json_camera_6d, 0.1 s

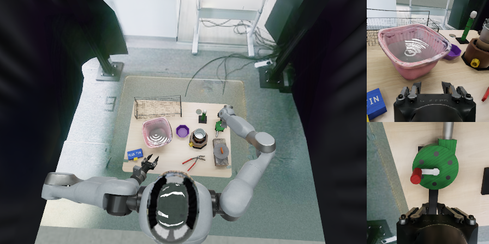R 308 -46 1523, 7 1 100, -98 -19 7, 18. L -196 235 1319, 35 -45 82, 93 25 -26, 46. Camera 1427, 1 -37 -93
{"right": {"position": [0.308, -0.046, 1.523], "rotation": [-0.189, 0.982, 0.009, -0.979, -0.189, 0.075], "gripper": 0.018}, "left": {"position": [-0.196, 0.235, 1.319], "rotation": [0.092, -0.854, -0.513, 0.932, 0.254, -0.257], "gripper": 0.046}}

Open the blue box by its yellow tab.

{"right": {"position": [0.306, -0.045, 1.523], "rotation": [-0.187, 0.982, 0.007, -0.980, -0.187, 0.073], "gripper": 0.000}, "left": {"position": [-0.229, 0.252, 1.322], "rotation": [0.036, -0.907, -0.419, 0.970, 0.132, -0.204], "gripper": 0.038}}
